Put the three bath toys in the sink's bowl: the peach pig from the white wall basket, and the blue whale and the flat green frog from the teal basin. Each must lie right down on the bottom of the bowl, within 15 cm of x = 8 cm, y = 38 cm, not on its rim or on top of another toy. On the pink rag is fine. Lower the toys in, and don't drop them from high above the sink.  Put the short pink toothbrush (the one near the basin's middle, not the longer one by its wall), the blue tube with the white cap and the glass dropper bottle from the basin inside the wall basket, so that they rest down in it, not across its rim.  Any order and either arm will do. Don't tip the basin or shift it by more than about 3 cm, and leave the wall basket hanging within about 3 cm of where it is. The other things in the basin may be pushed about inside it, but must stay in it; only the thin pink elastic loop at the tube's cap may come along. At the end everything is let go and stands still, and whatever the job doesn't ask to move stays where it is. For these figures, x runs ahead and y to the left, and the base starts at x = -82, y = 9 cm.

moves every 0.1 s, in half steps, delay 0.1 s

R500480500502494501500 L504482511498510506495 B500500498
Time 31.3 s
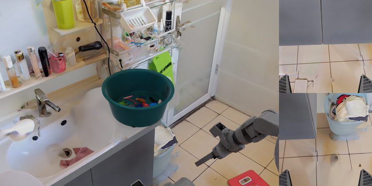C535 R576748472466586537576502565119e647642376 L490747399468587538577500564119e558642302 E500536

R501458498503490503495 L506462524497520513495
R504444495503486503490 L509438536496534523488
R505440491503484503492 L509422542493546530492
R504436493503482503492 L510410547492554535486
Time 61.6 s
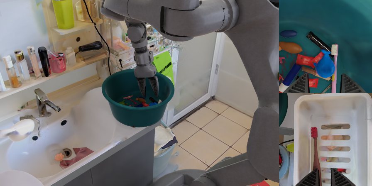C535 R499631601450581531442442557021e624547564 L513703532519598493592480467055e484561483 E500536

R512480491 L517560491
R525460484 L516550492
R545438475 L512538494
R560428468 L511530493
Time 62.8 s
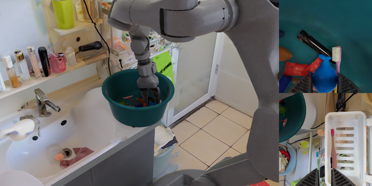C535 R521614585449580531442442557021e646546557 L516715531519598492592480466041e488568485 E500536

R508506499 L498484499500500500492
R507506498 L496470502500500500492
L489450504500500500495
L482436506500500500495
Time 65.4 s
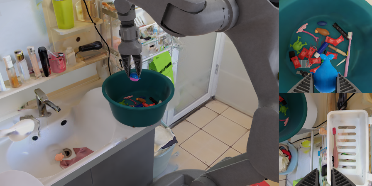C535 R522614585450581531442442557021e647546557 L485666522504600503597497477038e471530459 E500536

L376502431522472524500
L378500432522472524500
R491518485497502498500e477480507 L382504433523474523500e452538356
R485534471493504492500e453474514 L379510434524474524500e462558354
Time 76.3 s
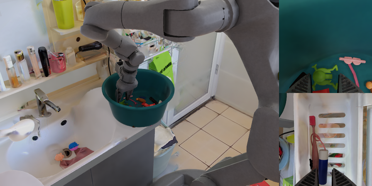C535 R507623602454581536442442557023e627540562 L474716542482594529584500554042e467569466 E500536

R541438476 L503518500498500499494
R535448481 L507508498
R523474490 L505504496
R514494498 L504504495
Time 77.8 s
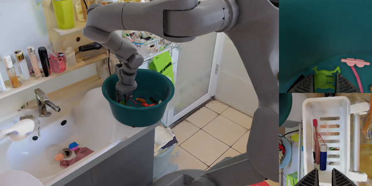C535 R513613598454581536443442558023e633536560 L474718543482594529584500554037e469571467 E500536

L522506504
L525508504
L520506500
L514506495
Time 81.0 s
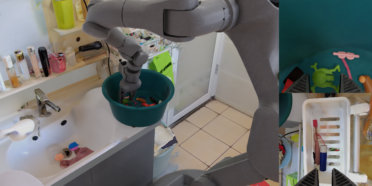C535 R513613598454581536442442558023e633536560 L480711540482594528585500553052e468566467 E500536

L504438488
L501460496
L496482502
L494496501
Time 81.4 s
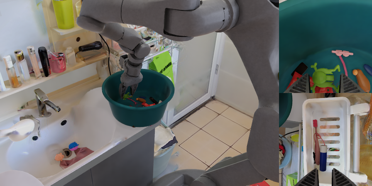C535 R513613598454581536442442558023e633536560 L481704538482594529585500553052e465560463 E500536

L496498502
L496498502
L496498502
L496498502
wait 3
L503476492
L508452486
L519416476
L521392470
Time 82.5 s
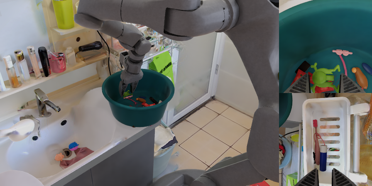C535 R513613598454581536442442558023e633536560 L482695535481594528584501554052e464554459 E500536

L517374462e489402446
L510368455e493394434
L477382439502504501500
L448404421500506503500
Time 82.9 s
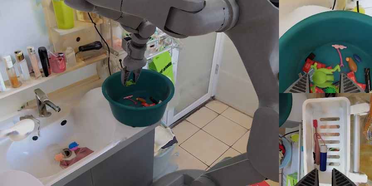C535 R513613598454581536442442558023e634536560 L484672524482594528585500553052e461540445 E500536

R510504475 L420446407500508503500
R521506450 L405472410500508503500e491482356
R521518418501492498500 L402494408499508502500e500500360
R517526397501486498500 L396492419502508504500
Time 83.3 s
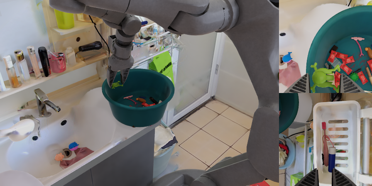C535 R517616589455582535441443557023e635536560 L467667504482595527588504548052e459536419 E500536

R495550387502468494500 L396510419502506501500
R471568391503454490500 L400524420502506501500
R457590390501442486505e468524515 L406550422
R453596392501438483505e454528520 L416570429500502500500
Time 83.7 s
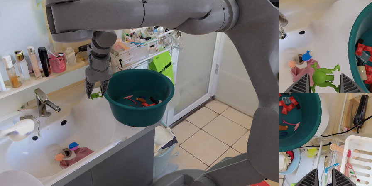C535 R512627567451584523424446536025e632538560 L447674487481594527590505543052e461544398 E500536

R455604391499438482506 L425588449
R454604393501436483500 L430598463500502503500
R456602394501436483500 L456630463
R457602393499436482500 L472648461e467538578
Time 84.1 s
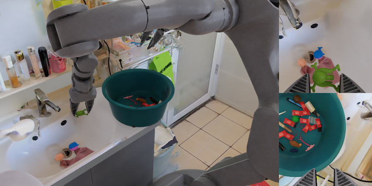C535 R502646547455589504411455499030e618542563 L432692481480593529590506543052e460551399 E500536

R456602394501436483505 L485658458494502498500e467560584
R453600392501436483505 L495668445494502495500
R455602396500444484500e381574486 L492658458494504495500
R455606401500450487500e387586475 L488646473494502498500
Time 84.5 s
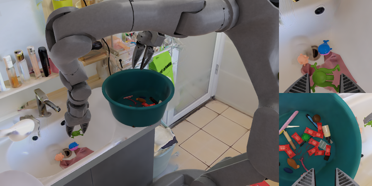C535 R492664528467594489415466461034e597551562 L426719477480594529590506543052e455562416 E500536

R463616415497462490500 L493636487
R462616425498472493500 L497628495e514606570
R464614442498484496500 L499610504e520598556
R469614453498492499500 L505602494495502496500
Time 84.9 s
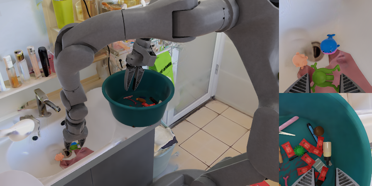C535 R484686516475595483422470445034e581566557 L421741479480594529590506543052e456578431 E500536

R480594467 L507578498
R488572473e481566475 L505556504
R494538482e493542487 L507532501
R497514485 L510514497
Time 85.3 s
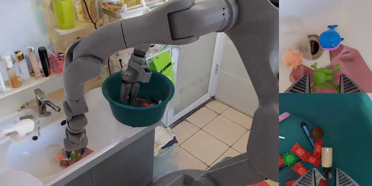C535 R481701513476595483422470445034e575577552 L420752479481594527590506543052e460589437 E500536

R496500492 L508506499
R495498493 L506504499
R496498492 L506504499
R498498493 L504502501
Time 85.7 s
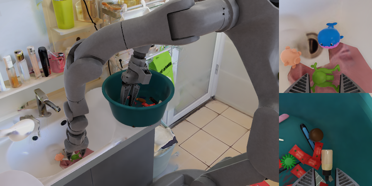C535 R481701512476595482422470445034e575579551 L421752479481594527590506542052e460590438 E500536

R498500496 L504502501
hold
hold
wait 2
R491524495 L500500500500500500518
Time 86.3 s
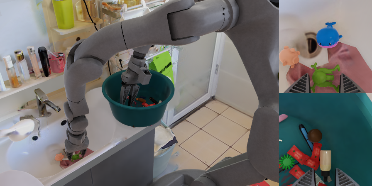C535 R481701512475595482423470444034e574581550 L421753479481594527591506542052e460590438 E500536

R481550492 L500500500500500500518
R480564484 L500500500500500500512
R486568482
R494558485 L505476494
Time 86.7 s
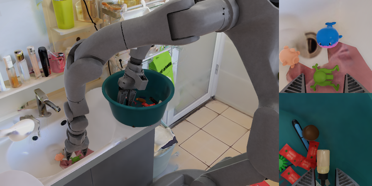C535 R476710510475595482423469444034e572587546 L421753479481594527591506542067e459588436 E500536

R496544489 L510450485
R499524494 L509420479
R504512498 L507402478
R504506498500500500495 L503384492
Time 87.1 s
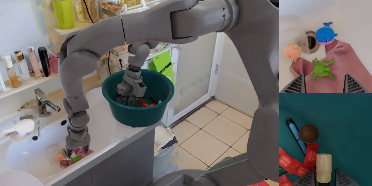C535 R475715509475595482423469444034e570592542 L425740475482595527591505542067e456578428 E500536

R503506500500500500495 L496374505e491410404
R503506502500500500492 L489364524e503416406
R502504504500500500492 L487364523
R503502502500500500492 L485360532
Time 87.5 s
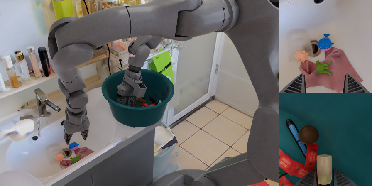C535 R476716509475595482423469444024e570592542 L426716477482595527591505542067e455562412 E500536

R502502501500500500492 L482356539
R505488504500500500495 L483364538
R509474507501500498495 L486370537
R512452514501502498506 L489400527
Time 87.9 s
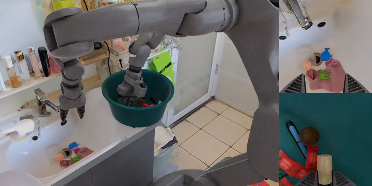C535 R477714508476595482423470444024e571589544 L424690484482595527590505542067e457552403 E500536

R511436519 L490424520
R508430519 L495462506
R506432518e527462534 L499486502
R501456511e520482520
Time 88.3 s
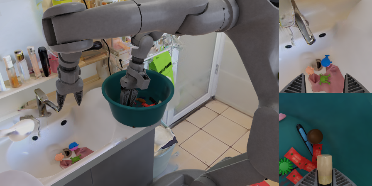C535 R481703510476595482423470444024e574583549 L422681487481594528590505542067e459548401 E500536

R497482510 Le499490504
R495492506 Le499490504
R495492503 L491490508
R493492502 L496498502
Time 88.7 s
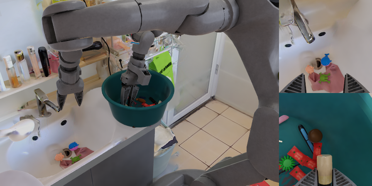C535 R481702511476595482422470445024e575582551 L422680487481594528591506542067e459548401 E500536

R493494502 L503506492
R495496503 L502504494
R496496502
hold
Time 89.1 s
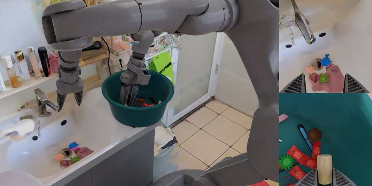C535 R480701512476595482422470445024e575581551 L422681486481594527590506542067e459547401 E500536

hold
hold
hold
R508474503
R515446510
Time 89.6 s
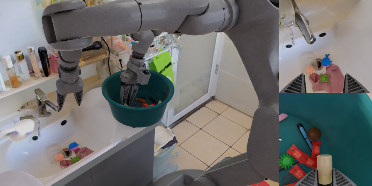C535 R481699512476595482423470444024e576579552 L422681486481594527591506542067e459547401 E500536

R522406520
R529380528
R531364545499514504500
R532362556499524507500e591430546
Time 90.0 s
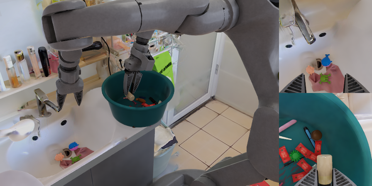C535 R487678516475595482421470446024e585567559 L422681486481594527591506542067e459547401 E500536

R532366576500540513500e609442542
R535376586499554514500
R532384592499564514500
R528388593498566516500
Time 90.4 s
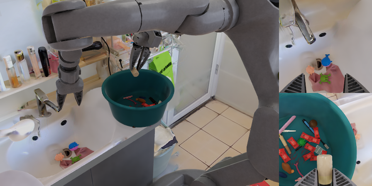C535 R493653531463592493411462475024e604556565 L422681486481594527591506542067e459547401 E500536

R530396592499568517500
R526398589498568519500e563488501
R528400588498568519500e541494499
R532406589498568516500
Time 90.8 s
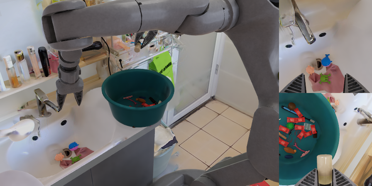C535 R498632549452587512415451518024e615550566 L422681486481594527590506542067e459547401 E500536

R532408592499566514500
R529406596498566516500
R507438605499554512500
R485474610499540507500
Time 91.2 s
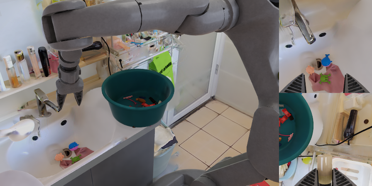C535 R502613569453582533436443552024e615549565 L422681486481594527591506542067e459547401 E500536

R461512592498520503500
R448540576
R454562553
R461568533
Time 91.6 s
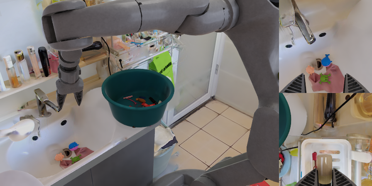C535 R494617585455581536443442558024e610551565 L422681486481594527591506542067e459547401 E500536

R470562522
R476556517e484518500
R487536507e493506499
R497518498
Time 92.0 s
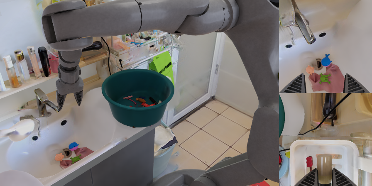C535 R489626589455581536442442558024e607555566 L422681486481594527591506542067e459547401 E500536

R500508497
R501508498
R501508498
R501508498
R501506498
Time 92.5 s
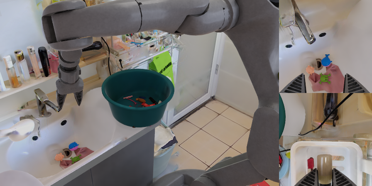C535 R489627589455582536442442558024e606555565 L422681486481594527591506542067e459547401 E500536

R501504498
hold
hold
R500502500500500500514
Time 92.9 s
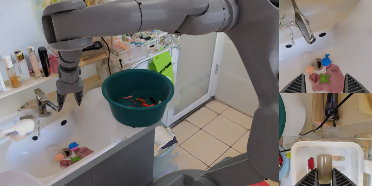C535 R489627589455582536442442558024e606555565 L422681486481594527591506542067e459547401 E500536

R500502500500500500514
R501502498500500500510
hold
hold
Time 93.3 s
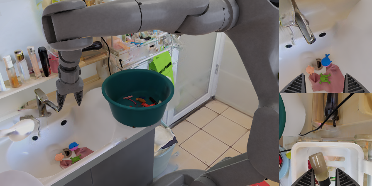C535 R489627589455581536442442557036e606555565 L422681486481594527591506542067e459547401 E500536

hold
hold
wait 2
R512478491
R524456483
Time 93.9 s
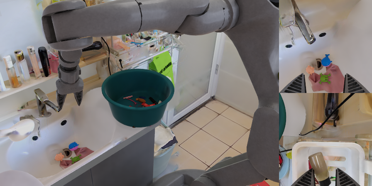C535 R490627588455582536442443558036e607554565 L422681486481594527591506542067e459547401 E500536

R538430474
R549416473
R573422481
R590432492
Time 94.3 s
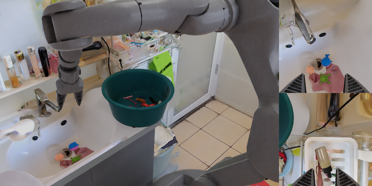C535 R500615583455582536441443558036e616548565 L422681486481594527590506542067e459547401 E500536

R586450501
R572464506e581476485
R538476504e547482489
R509480502
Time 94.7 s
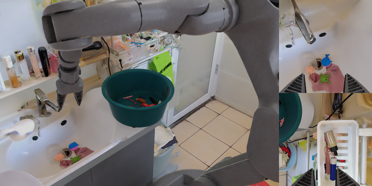C535 R515608583455582536442443558036e628544563 L422681486481594527591506542067e459547401 E500536

R497492500
R497496498
R497496498
R498496499
R498496499
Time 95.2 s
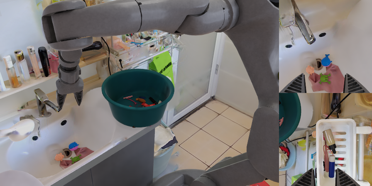C535 R515607583455582536442443558036e630544563 L422681486481594527591506542067e459547401 E500536

hold
hold
hold
hold
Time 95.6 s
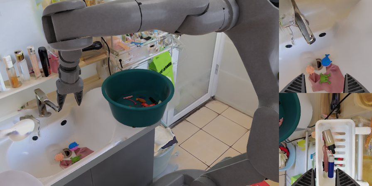C535 R514607583455582536442442558037e630543563 L422681486481594527591506542067e459547401 E500536

hold
hold
hold
hold
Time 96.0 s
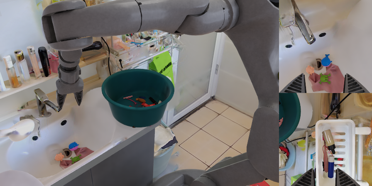C535 R514607583455582536442442558037e630543563 L422681486481594527591506542067e459547401 E500536

hold
hold
hold
hold
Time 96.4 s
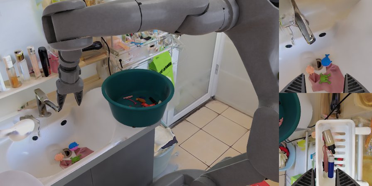C535 R514607583455582536442442558037e630543563 L422681486481594527591506542067e459547401 E500536

hold
hold
hold
hold
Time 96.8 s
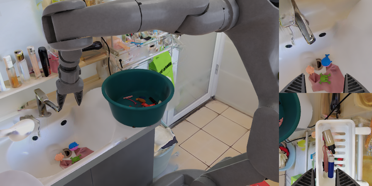C535 R514607583455582536442442558037e630543563 L422681486481594527591506542068e459547401 E500536

done
